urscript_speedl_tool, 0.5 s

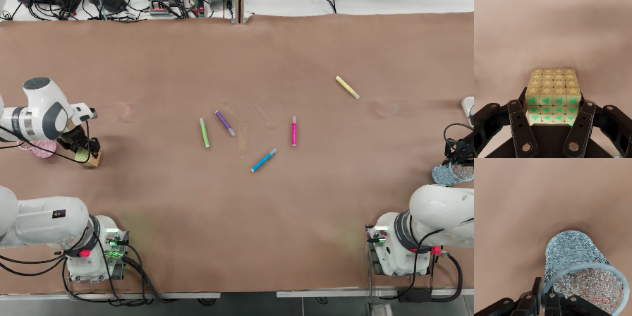R 741 947 327, -18 96 -22, 78 0 -62, 6. L -580 1003 386, -3 96 -26, 100 1 -9, 60. Camera 1038, -1 94 35, 100 1 0

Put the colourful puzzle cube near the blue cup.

speedl(in_tool([-0.032, -0.007, -0.133, -0.01, 0.01, 0.01]), a=5) # right
rq_move(255) # right
speedl(in_tool([0.010, 0.030, -0.055, -0.01, -0.01, -0.01]), a=5) # left
rq_move(105) # left
